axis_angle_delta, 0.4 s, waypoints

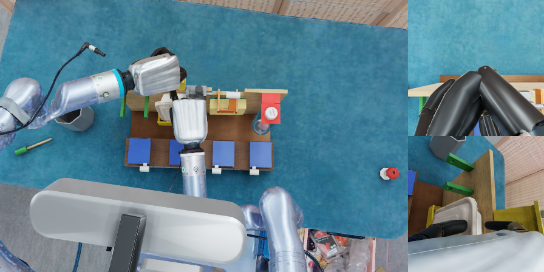R 449 80 243, 42 68 -60, 76 10 64, 24, tips -15 94 113, -33 111 141, -35 76 91, -47 74 74, -60 69 60. L 510 100 330, 43 5 -90, 12 -99 0, 48, tips 11 90 126, 30 124 149, 31 83 91, 43 85 73, 56 79 58. Camera 228 -37 1107, 17 3 -98, 16 -99 0

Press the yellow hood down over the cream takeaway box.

right position: -1.0 -5.2 4.9; rotation: -0.28 -0.01 0.96 7.6; gripper: 2.3; index: 0.0 0.0 0.0
left position: 0.3 0.1 -1.1; rotation: -0.87 0.41 0.26 0.4; gripper: 1.6; thumb: -0.3 0.5 -0.9; index: -0.1 -1.2 -0.4
